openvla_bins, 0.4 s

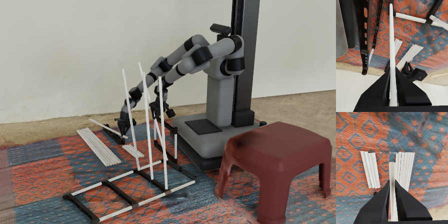R -260 130 2048, -10 99 13, -83 -1 -56, 11. L -74 29 1978, -30 78 55, -64 26 -72, 11. Camera 966, 0 -94 -34

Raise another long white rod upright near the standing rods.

128 128 128 128 128 128 0 127 128 128 128 128 128 0
